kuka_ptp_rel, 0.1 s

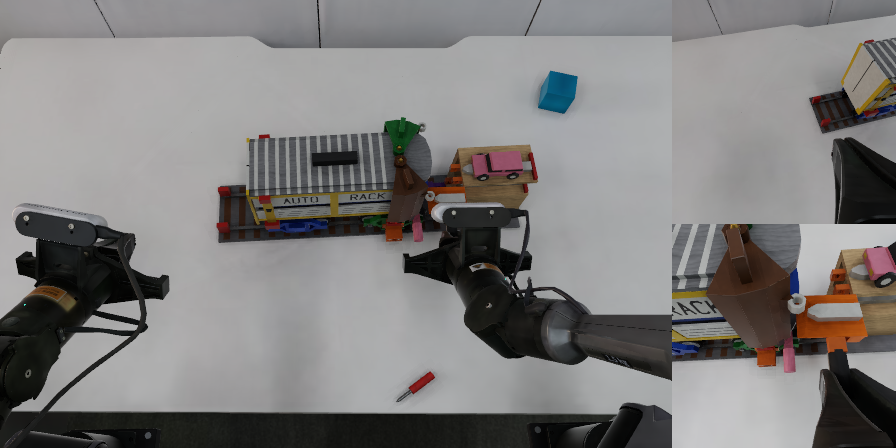R joints 48 92 -26 81 -32 -42, 283 -162 120, 69 3 -73, 2 -100 -3, 14. L joints -9 46 -20 -7 18 8, 244 259 233, 75 -15 -65, -19 -98 0, 0. Camera 11 5 845, 38 0 -92, -2 -100 -1

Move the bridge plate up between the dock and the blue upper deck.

R: PTP_REL {A1 -0.10, A2 0.07, A3 -0.03, A4 -0.18, A5 0.03, A6 0.13}
R: GRIP(0.0)
